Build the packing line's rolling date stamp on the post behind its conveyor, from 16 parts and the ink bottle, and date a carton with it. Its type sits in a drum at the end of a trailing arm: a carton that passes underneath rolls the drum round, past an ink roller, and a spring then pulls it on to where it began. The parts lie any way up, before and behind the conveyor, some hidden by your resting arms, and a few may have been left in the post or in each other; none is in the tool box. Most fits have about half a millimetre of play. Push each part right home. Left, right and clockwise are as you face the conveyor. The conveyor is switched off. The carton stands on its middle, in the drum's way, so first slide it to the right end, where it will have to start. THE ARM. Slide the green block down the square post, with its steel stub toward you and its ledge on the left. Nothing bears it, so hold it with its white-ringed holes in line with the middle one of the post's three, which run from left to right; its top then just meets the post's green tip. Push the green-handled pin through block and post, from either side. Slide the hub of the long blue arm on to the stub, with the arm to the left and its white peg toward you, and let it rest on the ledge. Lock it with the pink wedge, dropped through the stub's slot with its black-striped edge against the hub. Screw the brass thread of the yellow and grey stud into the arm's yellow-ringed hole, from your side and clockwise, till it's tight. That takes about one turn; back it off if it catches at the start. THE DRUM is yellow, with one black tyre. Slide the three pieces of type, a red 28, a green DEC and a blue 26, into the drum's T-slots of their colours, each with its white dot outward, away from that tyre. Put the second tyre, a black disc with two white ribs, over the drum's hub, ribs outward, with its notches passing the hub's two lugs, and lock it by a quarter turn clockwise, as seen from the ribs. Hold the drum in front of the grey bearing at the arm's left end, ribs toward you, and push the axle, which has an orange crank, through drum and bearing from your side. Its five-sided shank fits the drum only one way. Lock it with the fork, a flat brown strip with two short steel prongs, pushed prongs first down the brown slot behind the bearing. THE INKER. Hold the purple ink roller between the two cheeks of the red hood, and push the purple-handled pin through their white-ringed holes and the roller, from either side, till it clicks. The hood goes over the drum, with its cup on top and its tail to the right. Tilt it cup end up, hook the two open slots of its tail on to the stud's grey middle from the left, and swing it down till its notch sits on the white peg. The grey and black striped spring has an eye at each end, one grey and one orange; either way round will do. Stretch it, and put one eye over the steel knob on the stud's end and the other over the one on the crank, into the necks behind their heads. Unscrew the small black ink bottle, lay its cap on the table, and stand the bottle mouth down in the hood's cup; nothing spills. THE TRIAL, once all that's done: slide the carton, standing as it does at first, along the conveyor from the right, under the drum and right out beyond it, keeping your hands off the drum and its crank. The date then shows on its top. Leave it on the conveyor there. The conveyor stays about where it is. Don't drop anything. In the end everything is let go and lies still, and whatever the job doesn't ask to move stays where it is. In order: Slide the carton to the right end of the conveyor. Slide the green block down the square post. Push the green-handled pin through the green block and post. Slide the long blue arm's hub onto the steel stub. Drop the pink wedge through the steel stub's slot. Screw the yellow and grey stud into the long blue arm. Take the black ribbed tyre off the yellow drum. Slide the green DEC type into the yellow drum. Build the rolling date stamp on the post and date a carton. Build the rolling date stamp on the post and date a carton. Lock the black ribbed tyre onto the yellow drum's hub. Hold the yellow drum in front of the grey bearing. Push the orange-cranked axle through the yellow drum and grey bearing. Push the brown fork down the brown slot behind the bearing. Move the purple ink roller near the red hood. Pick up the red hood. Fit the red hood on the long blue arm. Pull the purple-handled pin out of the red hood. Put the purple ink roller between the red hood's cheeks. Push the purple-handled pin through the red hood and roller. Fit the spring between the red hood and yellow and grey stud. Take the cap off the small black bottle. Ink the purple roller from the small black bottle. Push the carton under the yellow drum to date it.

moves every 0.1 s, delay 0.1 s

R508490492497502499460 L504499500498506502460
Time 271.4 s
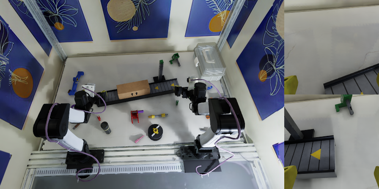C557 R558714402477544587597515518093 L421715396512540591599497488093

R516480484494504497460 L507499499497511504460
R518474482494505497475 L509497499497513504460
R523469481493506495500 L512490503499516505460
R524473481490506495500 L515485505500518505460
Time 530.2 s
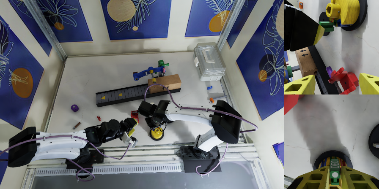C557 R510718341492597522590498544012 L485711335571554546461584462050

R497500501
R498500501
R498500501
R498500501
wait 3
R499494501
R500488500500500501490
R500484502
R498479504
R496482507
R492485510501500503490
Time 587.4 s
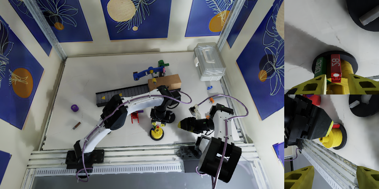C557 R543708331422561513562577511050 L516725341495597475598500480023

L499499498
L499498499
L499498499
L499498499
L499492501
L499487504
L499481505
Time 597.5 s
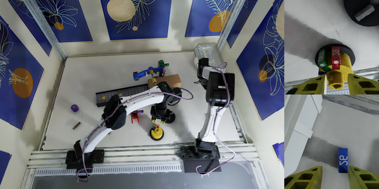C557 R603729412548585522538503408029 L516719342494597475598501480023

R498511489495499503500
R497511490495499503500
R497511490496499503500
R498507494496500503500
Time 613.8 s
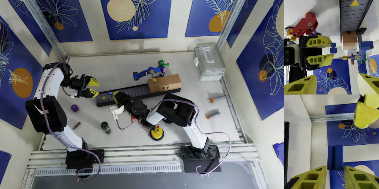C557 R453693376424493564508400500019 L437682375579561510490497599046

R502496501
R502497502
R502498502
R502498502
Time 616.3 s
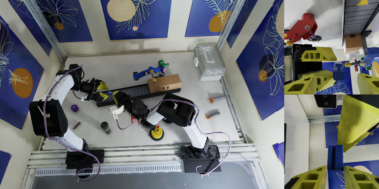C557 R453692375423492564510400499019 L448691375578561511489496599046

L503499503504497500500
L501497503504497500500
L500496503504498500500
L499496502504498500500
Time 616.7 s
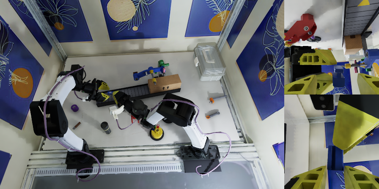C557 R453692375423492564510400499019 L449692375578561511489496599046

L500496501504498500500
L500496501503498500500
L500497501
hold
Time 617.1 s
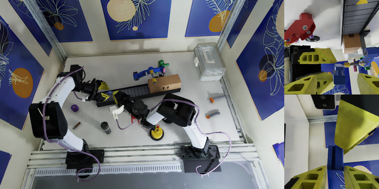C557 R453692375423491564510401499019 L449691375578561514487494599046

hold
hold
hold
hold
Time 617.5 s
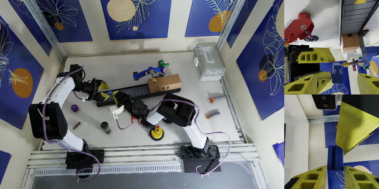C557 R453692375423491564510401499019 L449691376578561514487494599046

L500501499500501500460
L500501499500501500460
L500501499500501500480
L500501500500500500494
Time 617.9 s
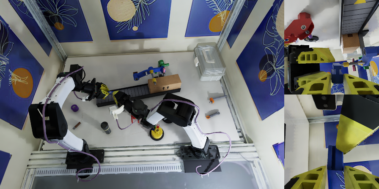C557 R453692375423491564510401499019 L449691376578561514487494599012

L500501500500500500494
L500501500500500500494
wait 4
R500500500500500500516
R500500500500500500516
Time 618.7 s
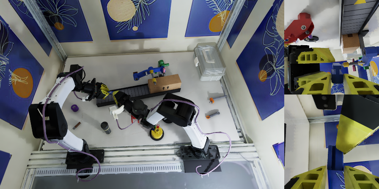C557 R453692375423492564510400499021 L449691376578561514487494599012

R500500500500500500512
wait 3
R509501493
R517503486
R528506477496500500500 L505500500506506501490
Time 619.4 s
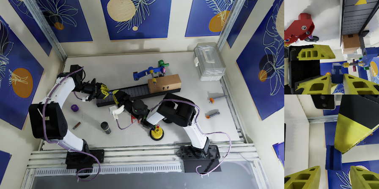C557 R454692375423492564509400499034 L449691375578561514487494599012

R534507472493501501500 L510501498511512503490
R524502477494501503500 L509501499510512503490
R519500484488501504516 L510502499513514504490
R517504489481502504516 L510503500515516504490
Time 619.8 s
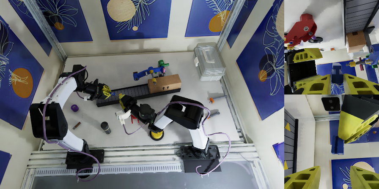C557 R463693368423497564507400503038 L451691374578562511496487599012

R521512490474503501509 L513504500518519505490
R522520491471503499500 L514504501519520505490
R521530490468503496500 L514505501519521505490
R522539489466503494500 L513505503520521504490
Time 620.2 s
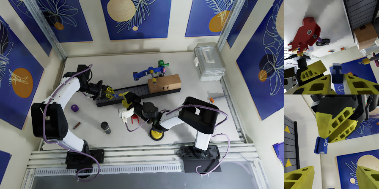C557 R468687366424504565513403520050 L456692371577564506514474595012

R524543488465503492500 L513505504520522504490
R526543487465503492500 L514504504521522504490
R527543486465503492500 L515503504521522504490
R527543486465503493500 L515503503521522503490
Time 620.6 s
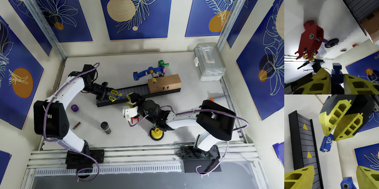C557 R474690364426522564512411545050 L461694370575566500535460584012

R527543485465503493500 L514503504521522503490
R526540484465502493500 L514504504521522502490
R525536483465502494500 L514504504521522502490
R524531483465502495500 L515504503521523502490
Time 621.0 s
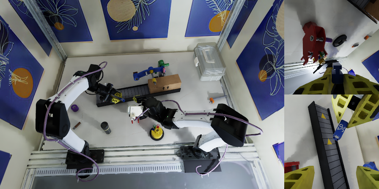C557 R482697361430543558510427567050 L465695367573568495553448567012

R521525483466502497500 L515504504521523501490
R520522482466502497500 L515504504521523501490
R521522480466502497500 L515504503521523501490
R521521479466501497500 L515503503521523500490
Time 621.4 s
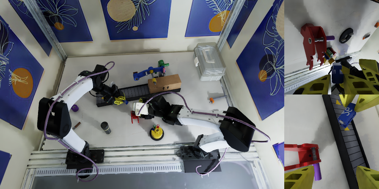C557 R490701359434560546511448584050 L470697365570571491567440544012

R522521478466501497500 L516503503521523500490
R521520477466501497500 L516503503521523500490
R521518476466501498500 L516504503521524500490
R520517475465501498500 L516503503521524499490
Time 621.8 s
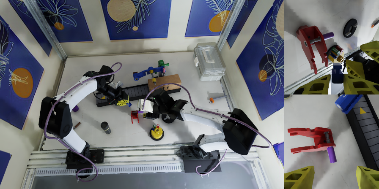C557 R497705356438572531514472595050 L475698362567573487574435517012

R521516474465501498500 L516503503521524498490
R520515474465501498500 L516504502520524498490
R520517472464501497500 L516504502520524498490
R520520471463501497500 L517503502520524498490
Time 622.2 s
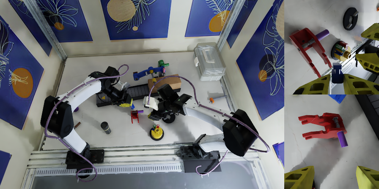C557 R504707354439578514517496598050 L479699359564575483574434489012

R521521470462501497500 L517503502520524498490
R522519470462501497500 L517503502520524497490
R521516470462501498500 L517503502520524497490
R520513470463500499500 L517504501519524497490
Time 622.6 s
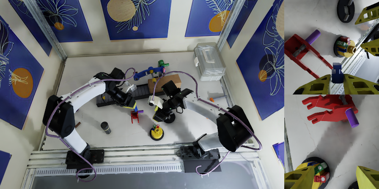C557 R511711350442581495523522595050 L483700356560577480568437462012

R520511468463500500500 L518503501519525497490
R519508468462500501500 L518503501519525496490
R519506468462501501500 L517503500519525496490
R518503468462501502500 L517503499519525496490
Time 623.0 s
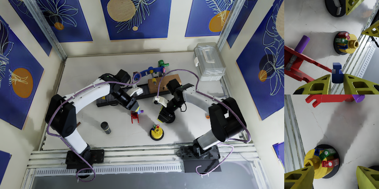C557 R517714348442578477527545585050 L487701353557579478555444438012

R518502467462502502500 L517503499518525496490
R518500467461502503500 L518503499518525495490
R518499468461502503500 L518504499518525495490
R518497469460503503500 L518504498518525495490
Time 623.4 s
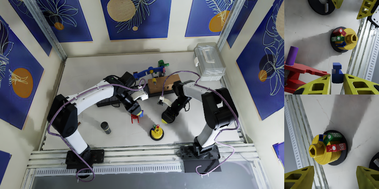C557 R524717344442570459531565569050 L491702349553581476536453419012

R511493472468502503500 L518503498518525495490
R504490475476501503500 L518503499517525495490
R499487479482501503500 L518503499517525494490
R498487482484502503500 L518503498517525494490
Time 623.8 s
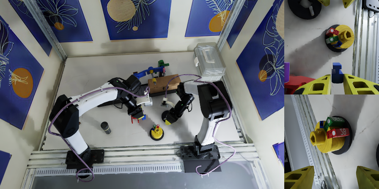C557 R528719341442563448531576557050 L495703345550583474513464408012

R498488483484502502500 L518504496516525494490
R497489484484502502500 L518504496516526494490
R498490485485502501500 L519504496516526494490
R499492487488501501500 L519504496516526494490
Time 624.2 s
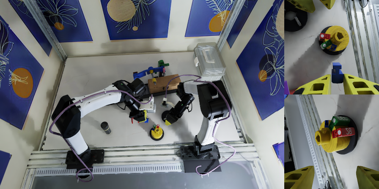C557 R527718340441559445530579553050 L499704341546584473488476404012

R501493490491501500500 L518503495516526494490
R501495493494500499500 L518503495516525494490
R501497495496500499500 L516509498513521494490
R501499498 L514514501511517495490
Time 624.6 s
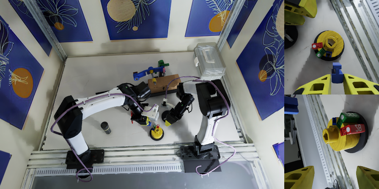C557 R527716337440554441530584546050 L502705336543586473463489408012

L512517503508512496490
L508516503506508498490
L505518503503505499490
L503518503502503500490
